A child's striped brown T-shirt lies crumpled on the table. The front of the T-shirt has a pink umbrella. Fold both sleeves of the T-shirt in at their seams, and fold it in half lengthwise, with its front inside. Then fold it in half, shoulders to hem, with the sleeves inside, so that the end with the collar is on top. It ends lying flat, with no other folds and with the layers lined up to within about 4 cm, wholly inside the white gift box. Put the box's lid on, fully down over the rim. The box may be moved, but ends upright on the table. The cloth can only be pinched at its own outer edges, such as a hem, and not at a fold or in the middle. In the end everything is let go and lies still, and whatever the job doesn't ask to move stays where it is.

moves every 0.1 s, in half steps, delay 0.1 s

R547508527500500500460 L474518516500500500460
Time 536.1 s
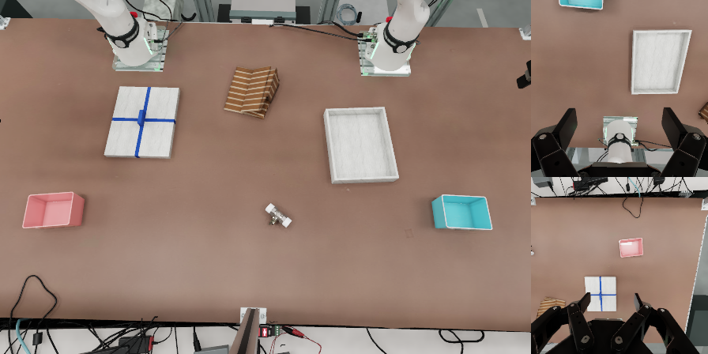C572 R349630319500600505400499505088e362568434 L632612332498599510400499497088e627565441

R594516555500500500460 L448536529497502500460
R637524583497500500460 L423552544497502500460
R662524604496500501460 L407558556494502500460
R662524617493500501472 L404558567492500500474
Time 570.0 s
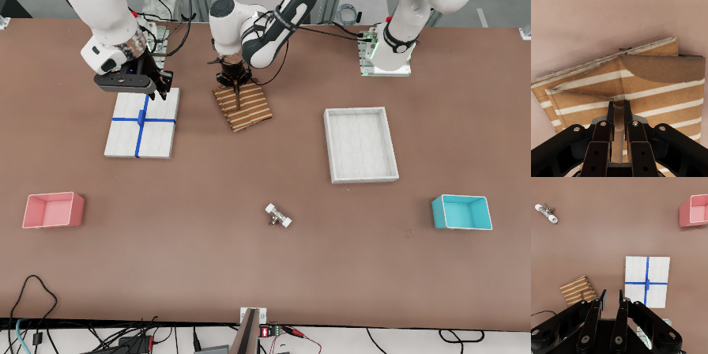C572 R424666362500600500400500503029e369564463 L471727413501600500599499516012e568594430

L496428501508500503490
L496394504513500502490
L498372510518500502490
L499360517523500501490
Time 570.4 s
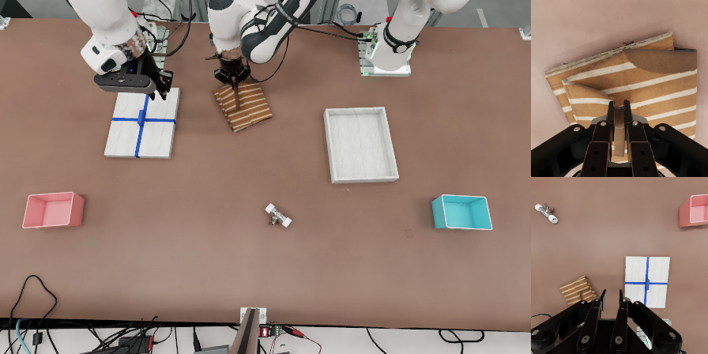C572 R424666362500600500400500503029e369564463 L470719412500600500599500517012e571591430

L498360521524500502490
L500360530527496502490
L497358538528494504490
L498354542530492505490
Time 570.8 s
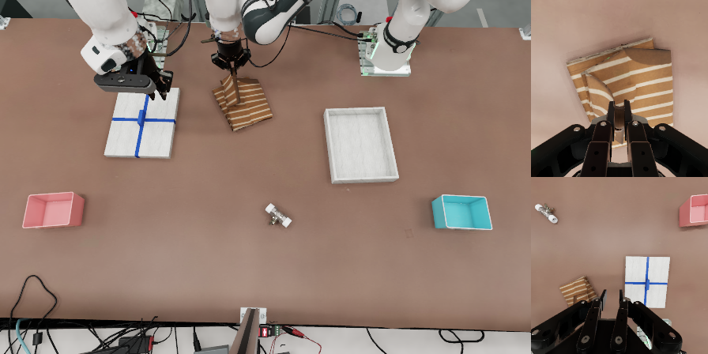C572 R424666362500600500400500503029e369564463 L471699413499600506598500520012e579583432

L497350544531490507490
L498348545531488507490
L498346545529488508490
L491344546528480510490
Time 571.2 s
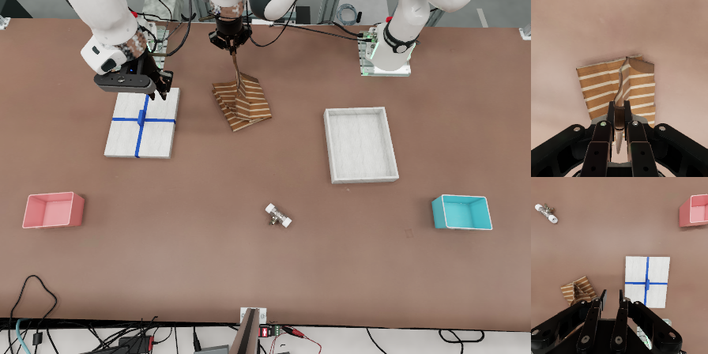C572 R424666362500600500400500503029e369564463 L472679417496599515596500528012e587576435

L485344549528472510490
L477342549525458509490
L470342550524446511490
L464342550522438512490
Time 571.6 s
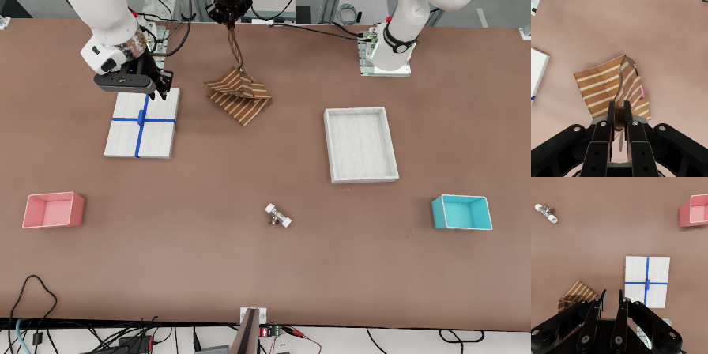C572 R424666362500600500400500503029e369564463 L472657421489597521590501544012e594572440

L464342550522436512490
L464348544522432512490
L463354540521430514490
L464370528518422513490
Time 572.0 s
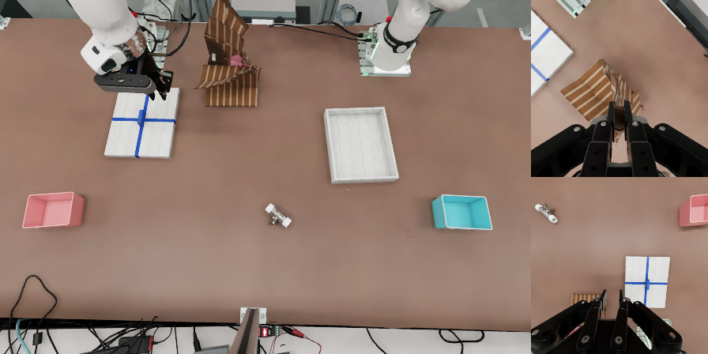C572 R424666362500600500400500503029e369564463 L468636426476595519568503573012e601568446

L461382520515416516490
L459396511512412516490
L460406501508410514490
L465412494504408513490
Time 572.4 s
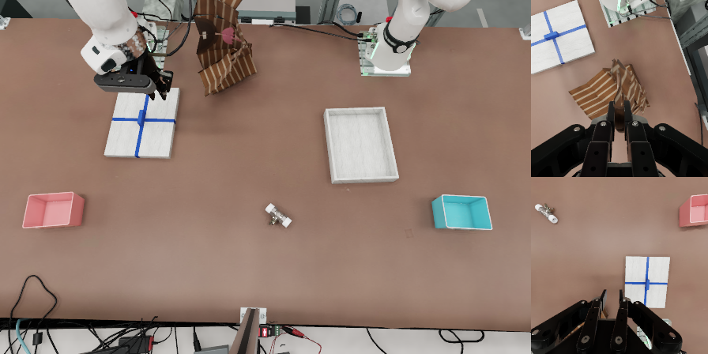C572 R424666362500600500400500503029e369564463 L465620427463593509529502596012e606566451

L465414492504406513490
L471412492502408514490
L474412489501408516490
L491418487495412518490
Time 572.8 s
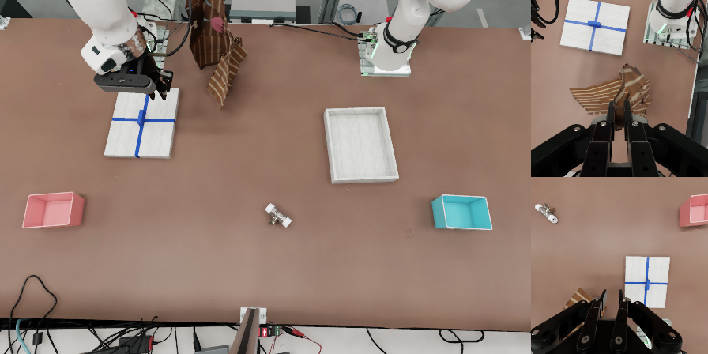C572 R424666362500600500400500503029e369564463 L462609426459590488478503597012e608565454

L508426485491414517490
L526432484488416517490
L537434484485416516490
L543436485484416515490
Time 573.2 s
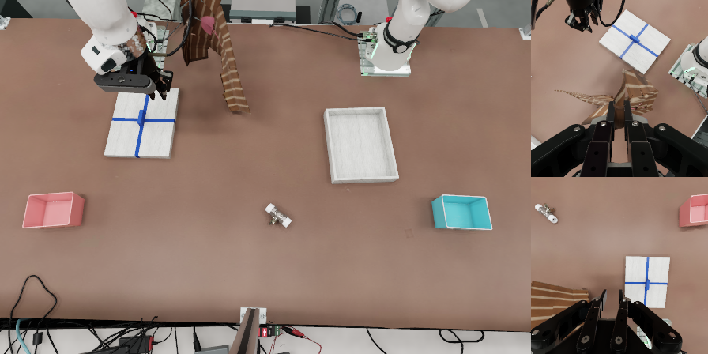C572 R424666362500600500400500503029e369564463 L465600423462584462436505576012e608565456

L545436483482416516490
L540440485484418515490
L532444484485418516490
L516456485491428514490
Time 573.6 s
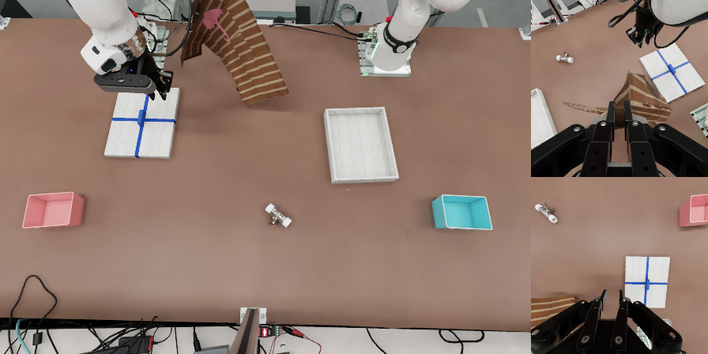C572 R424666362500600500400500503029e369564463 L476590421478574437408506539012e607566458

L503470486495438513490
L489486485502456509490
L485498487505470506490
L482504489510484502490
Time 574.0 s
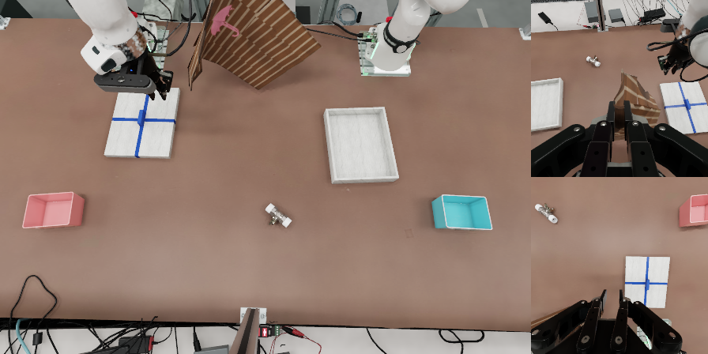C572 R424666362500600500400500503029e369564463 L481584420493567426400500509012e599568456

L483504494510492499490
L486502497509496498490
L487502498507498496490
L486506499507498496490
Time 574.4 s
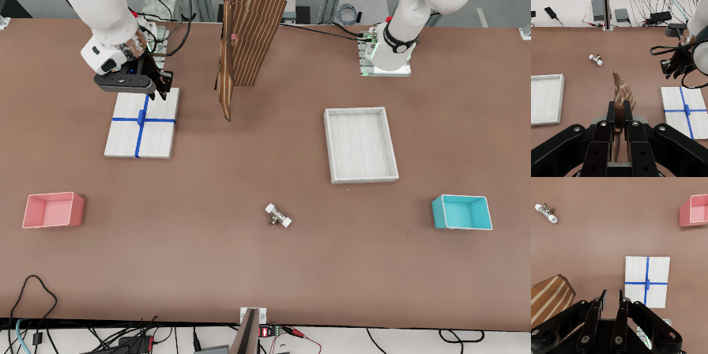C572 R424666362500600500400500503029e369564463 L480584419496567426400498504012e595569455

L486508499507500496490
L485508498509500498490
L485504495507500499490
L490496495
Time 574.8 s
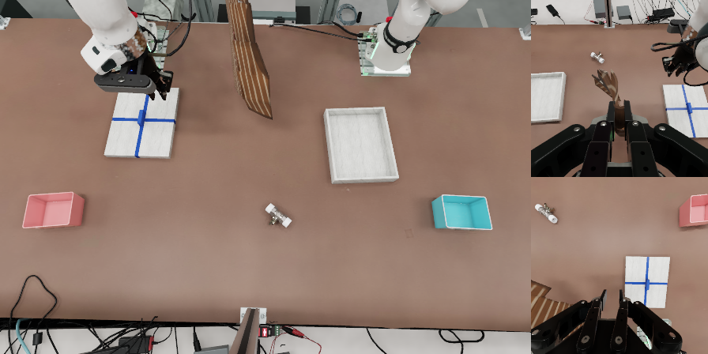C572 R424666362500600500400500503029e369564463 L479585419498568427400500503012e593570454

L496490496
L500488500
L504490502
L506494503
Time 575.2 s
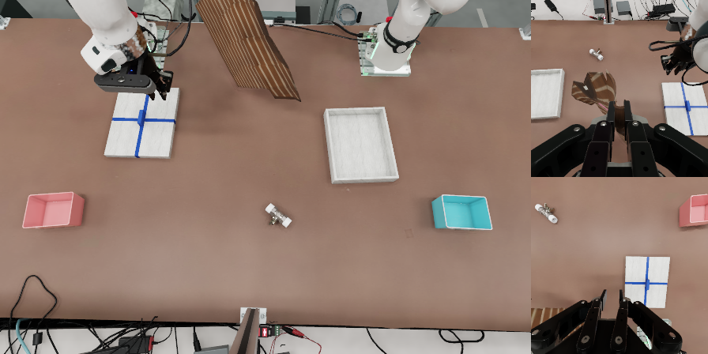C572 R424666362500600500400500503029e369564463 L478585418498570429400499503012e591571453

L504498502
L506500500
L506500497
L506500497
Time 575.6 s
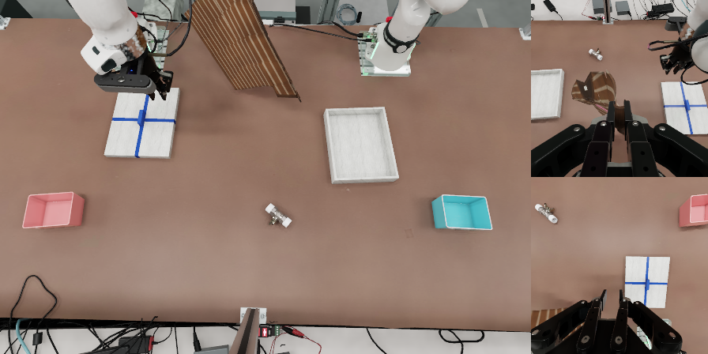C572 R424666362500600500400500503029e369564463 L478584419497570429400499503012e591571453

L506500497
L506500497
L506500497
L506500497
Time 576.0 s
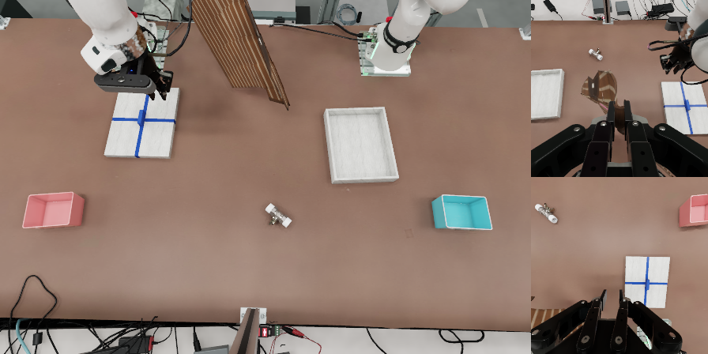C572 R424666362500600500400500503029e369564463 L478584419497570429400500503012e591571453

L506500497
L506500497
L503498497
L503498497
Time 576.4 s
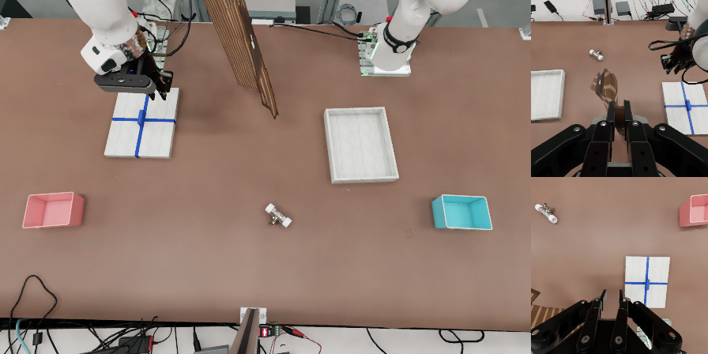C572 R424666362500600500400500503029e369564463 L478585419498570429400500503012e591571454

hold
hold
hold
L497502500
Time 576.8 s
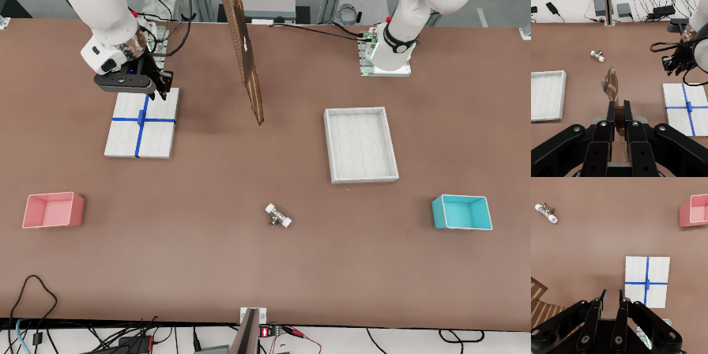C572 R424666362500600500400500503029e369564463 L479584419498569428400500503012e592571454

L496502501
L496502501
L496502501
L496502501
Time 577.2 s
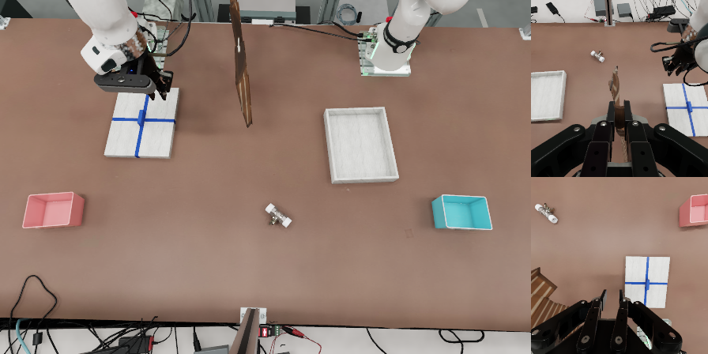C572 R424666362500600500400500503029e369564463 L479584418498569428400500503012e592571454

L496502501
hold
hold
hold
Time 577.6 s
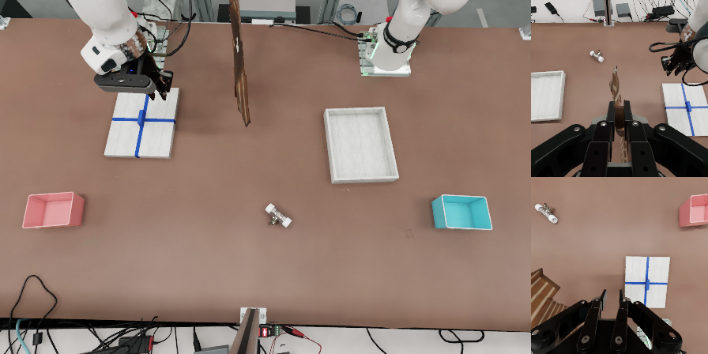C572 R424666362500600500400500503029e369564463 L478584419498569428400500503012e592571454

hold
hold
hold
hold
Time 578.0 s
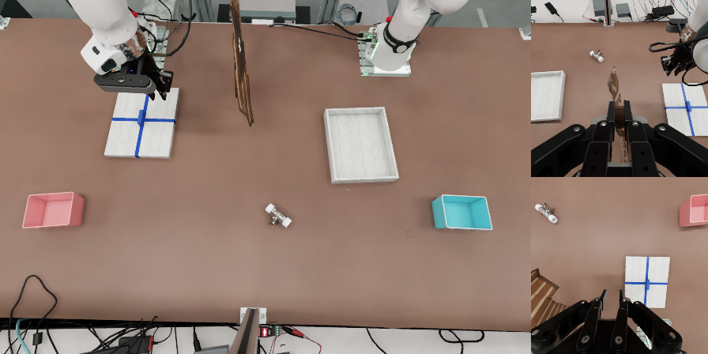C572 R424666362500600500400500503029e369564463 L478584419497569428400500503012e592571454

hold
hold
hold
hold
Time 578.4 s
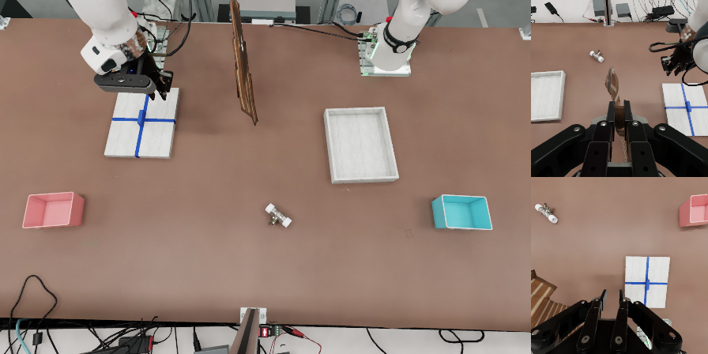C572 R424666362500600500400500503029e369564463 L478584419497569428400500503012e592571454

hold
hold
hold
hold
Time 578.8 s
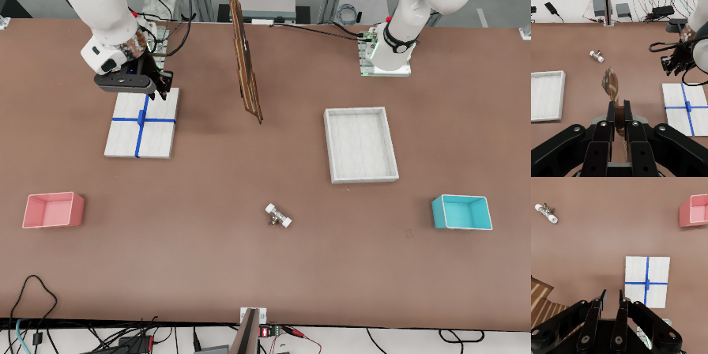C572 R424666362500600500400500503029e369564463 L478584419497569428400500503012e592571454

hold
hold
hold
hold
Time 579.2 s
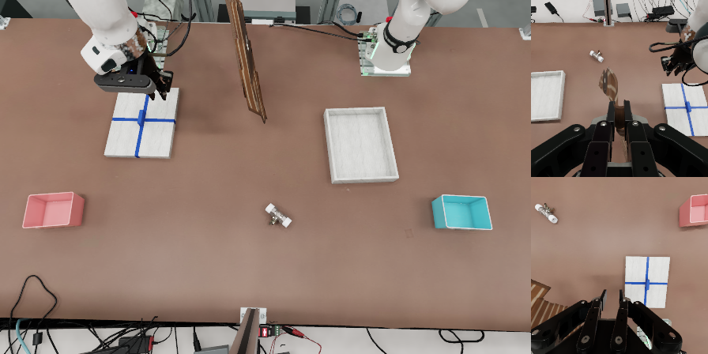C572 R424666362500600500400500503029e369564463 L478584419497569428400500503012e592571454

hold
hold
hold
hold
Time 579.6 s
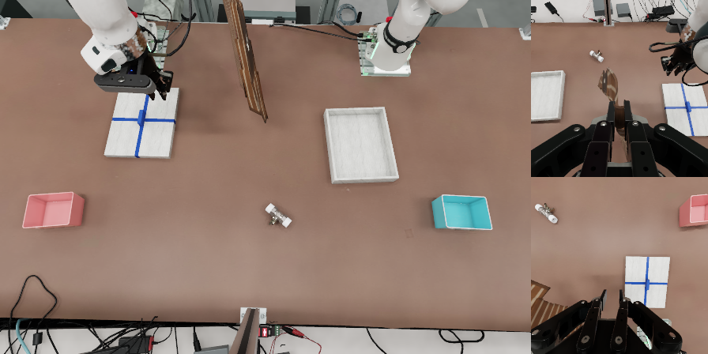C572 R424666362500600500400500503029e369564463 L478584418498569428400500503012e592571454

hold
hold
hold
hold
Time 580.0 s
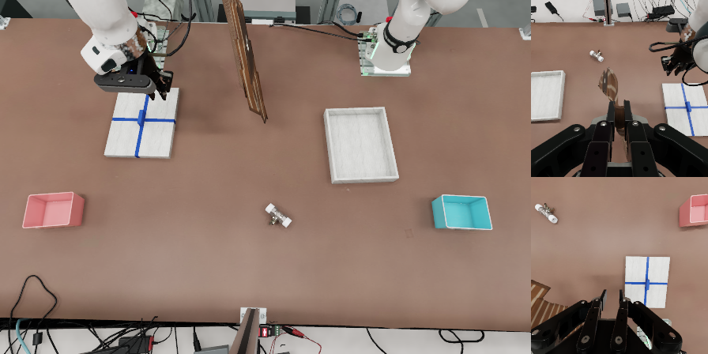C572 R424666362500600500400500503029e369564463 L478584418498569428400500503012e592571454

hold
hold
hold
hold
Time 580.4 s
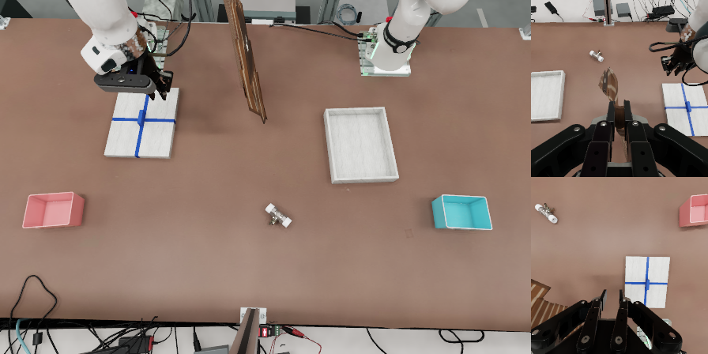C572 R424666362500600500400500503029e369564463 L478585419498570428400500503012e592571454

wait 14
L533498486
L568496473
L601494456
L631490444492500497490
L650488438487500495490
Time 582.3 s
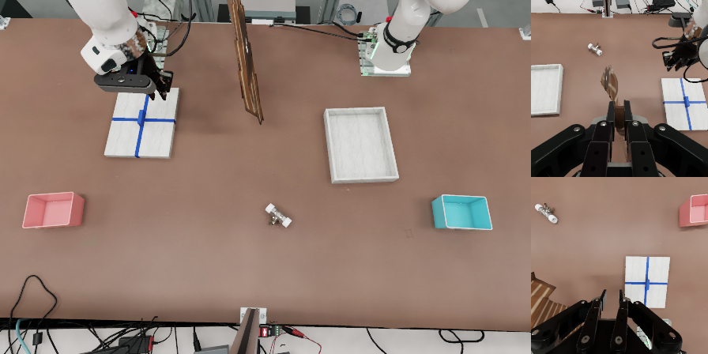C572 R424666362500600500400500503029e369564463 L482585417496573432400497504012e598569455

L658494438486500494490
L658500438489498494490
L657504440489498494490
L654508439492500494490
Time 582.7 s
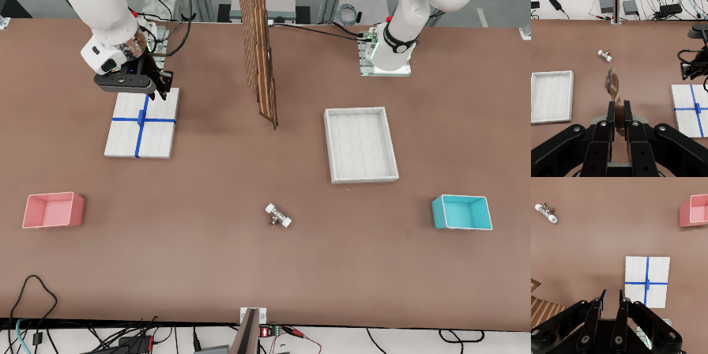C572 R424666362500600500400500503029e369564463 L499582410496572431400497503012e616565463

L650510441493500495490
R462496491 L627518446495502494490
R423492481 L607526450496502496490
R400488478 L550546462496502496490
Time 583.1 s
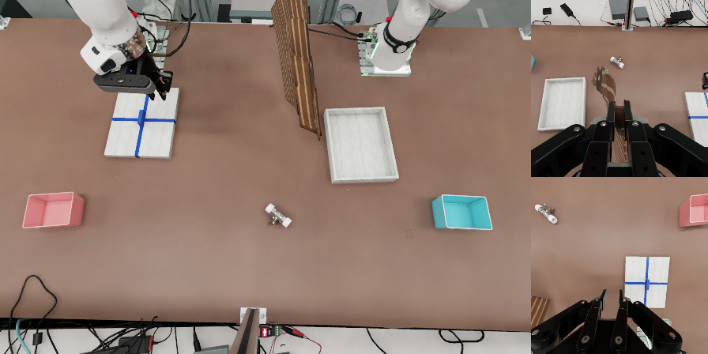C572 R423666362500600500400500503029e369564463 L515582402497571429400498502012e630565470

R389486480 L500564470
R408488492 L456584476
R430488507 L426594476500502497490
R455490517 L409604475504500496490
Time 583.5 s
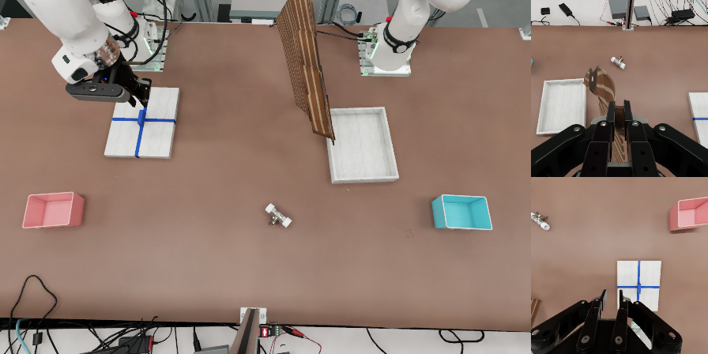C572 R411665356501600500400501505029e368564463 L515589400496571429400498504012e633565471

R471492522500494503500 L401610472506500495490
R477492522500494503500 L399616468509498495490
R478494520 L395612466512498495490
R478494520 L394610465513498496490
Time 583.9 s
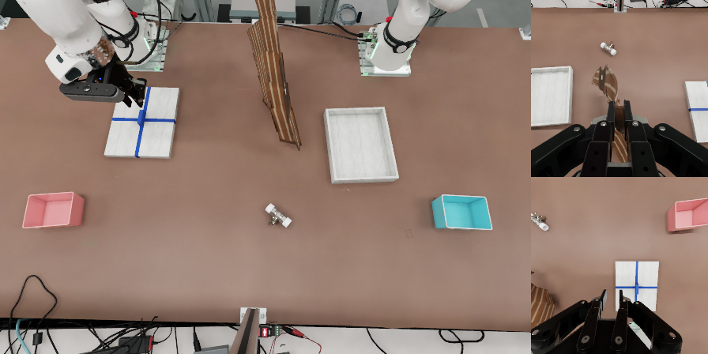C572 R409665356501600500400501505029e368564464 L501607399496576435400498504012e622564465

R478494520 L392608466513500496490
R481494518 L390608466513500496490
R487494512 L388610467513500496490
R493496507 L387610469513500496490
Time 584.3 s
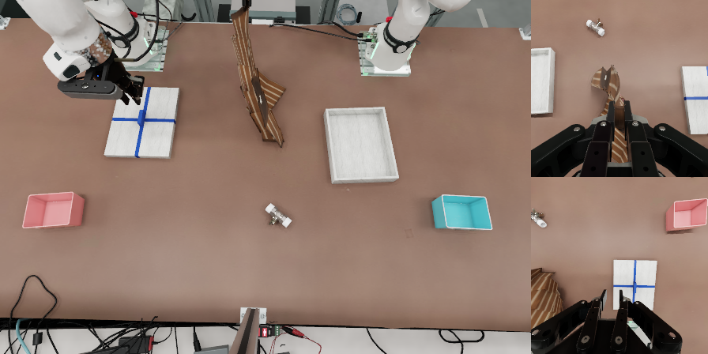C572 R407664357500600500400500503029e367564466 L486625397497582443400498503012e607566454

L384612469513500496490
L381612471516500496490
R504504496 L378612471516502496490
R504504496 L375612474516502496490
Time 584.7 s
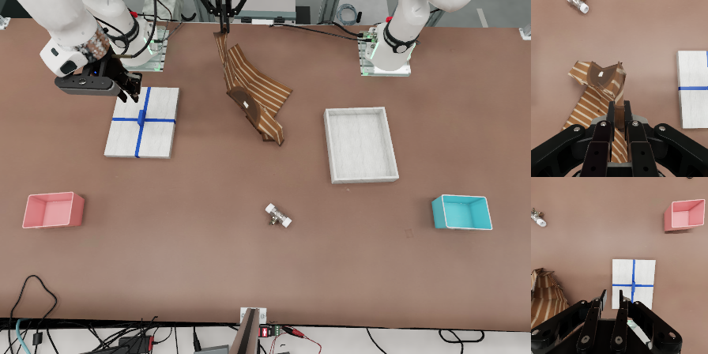C572 R406664359500600500400500502029e367564468 L471642395497588453400498503012e592573442

R504504496 L375612474516502496490
R504504496 L391620476516500496490
R504504496 L406628475517502495490
R504504496 L434640476519502494490
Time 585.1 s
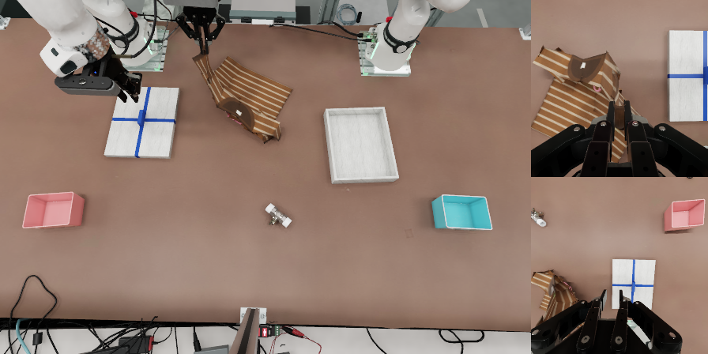C572 R406664359500600500400500502029e367564468 L454660394497593464400497502012e576585432

R504504496 L453648481521504494490
R504502496 L465652486523504495490
R504500496 L475656493527506497490
R504498496 L483652494528506495490
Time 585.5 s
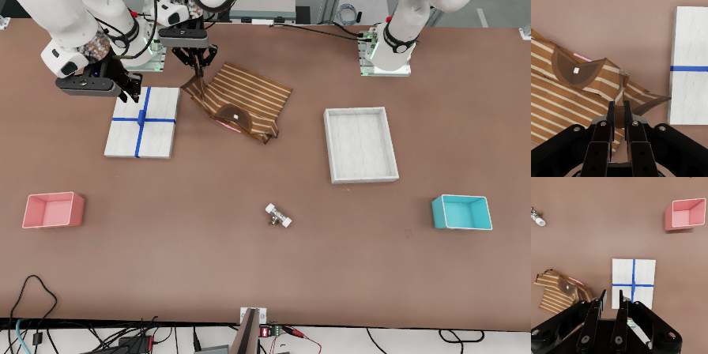C572 R406664359500600500400500502029e367564467 L447682392498597475400498501012e566598426

R506498495 L490650495530506497490
R505496493 L496644496527506497490
R503496494 L499640499526506498490
R503498494 L501628501523506498490
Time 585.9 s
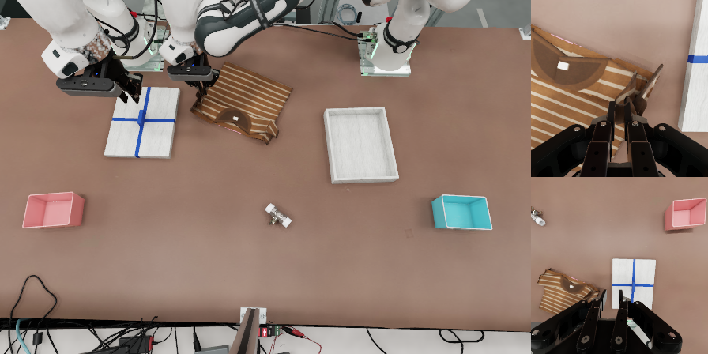C572 R406664359500600500400500502029e367564467 L446704391499599490400499500012e562609420

L501618504520506498490
L501594504513508499490
L504580507509508498490
L515580513506508492490
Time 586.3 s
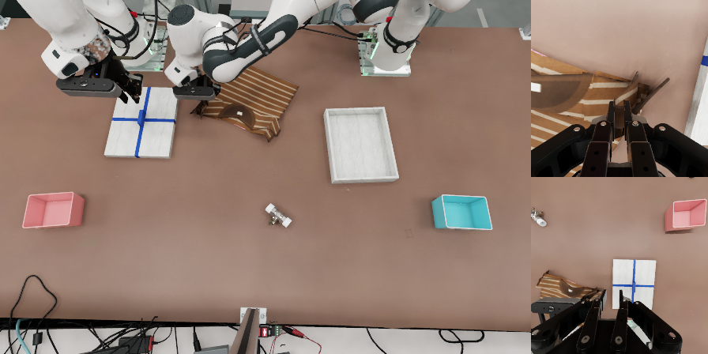C572 R407664358500600500400500502029e367564467 L444716390496600498400496500012e560616416

L519582515506508492490
L521582516505508490490
L522580518506508489490
L525580518506508489490
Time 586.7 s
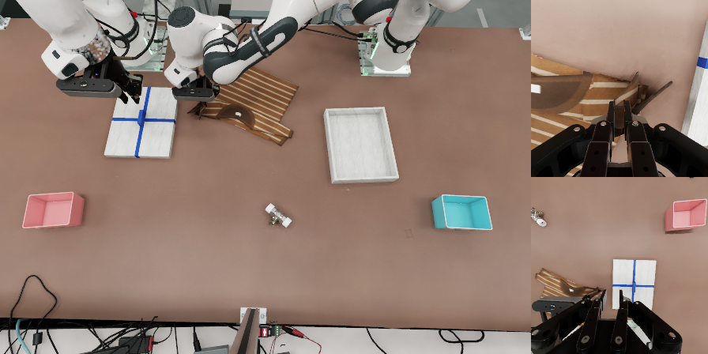C572 R407664358500600500400500502029e367564467 L443716389495600498400495500012e560617416

L525580518506508489490
L526580517505508487490
L528578518505508487490
L528578518505508487490
L528578518505508487490
L528578518505508487490
L528578518505508487490
L528578518505508487490
L528578518505508487490
L528578518505508487490
L500500500500500500490
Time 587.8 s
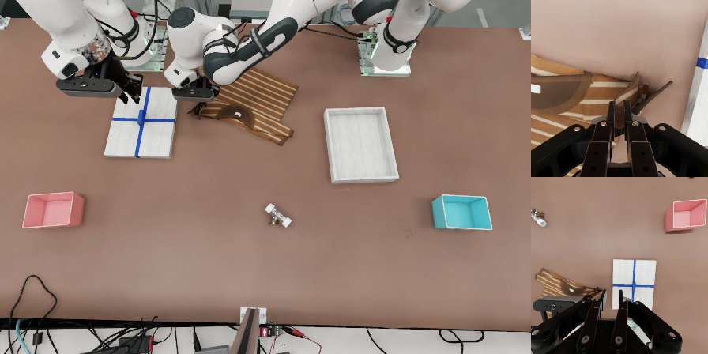C572 R407664358500600500400500502029e367564467 L443716389494600498400494500012e560618416

hold
hold
L507506502
L508508503
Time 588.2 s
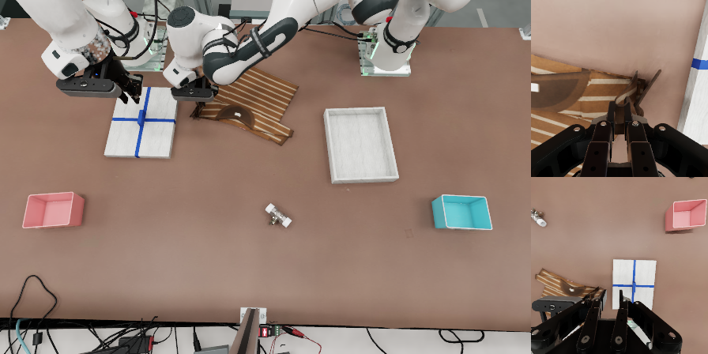C572 R407664358500600500400500502029e367564467 L442715389493600498400493499012e560618416

L508510503
L508510503
L508508503
L507508505
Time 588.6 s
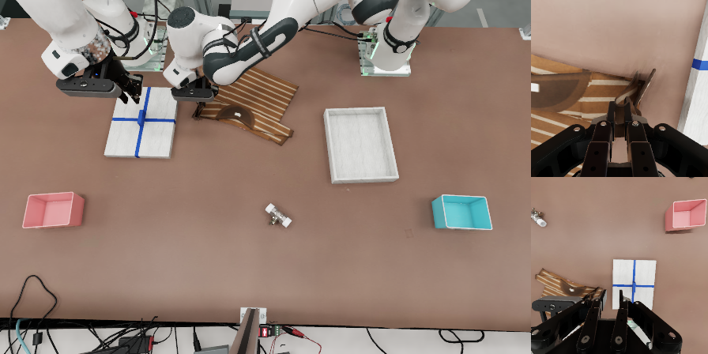C572 R407664358500600500400500502029e367564467 L442715389493600498400493499012e560618416

L507508505
L506506503
L507506502
L507506499
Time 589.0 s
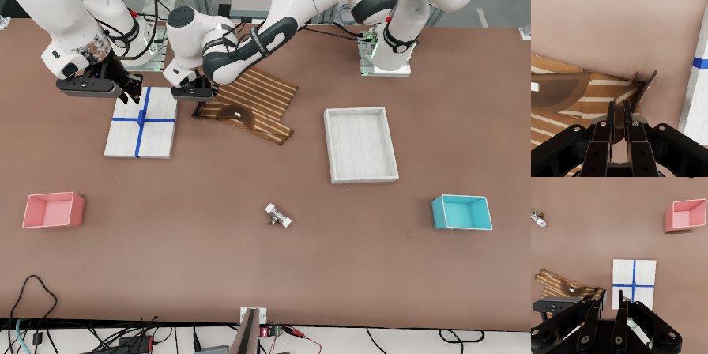C572 R407664358500600500400500502029e367564467 L442716389494600498400494499012e560618416

L507506499
L506504500
L507504502
L507504502
